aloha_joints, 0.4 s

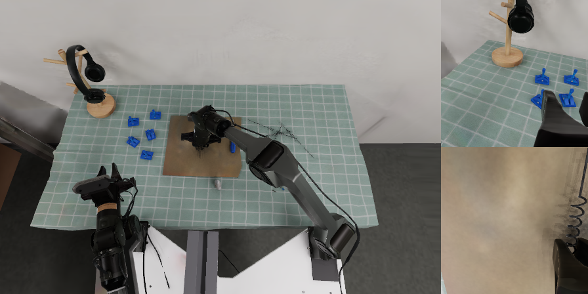R joints 49 144 -121 10 63 42, 326 109 25, -5 16 -99, 3 -99 -16, 10. L joints 17 1 -1 1 21 0, 169 355 206, 90 31 -31, 32 -95 -2, 26. Camera -39 16 910, 38 1 -92, 3 -100 0
[0.304, 0.015, -0.014, 0.010, 0.360, -0.007, 0.26, 0.850, 2.521, -2.113, 0.175, 1.108, 0.732, 0.10]

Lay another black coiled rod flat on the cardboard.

[0.304, 0.015, -0.014, 0.010, 0.360, -0.007, 0.26, 0.855, 2.518, -2.124, 0.187, 1.118, 0.736, 0.25]
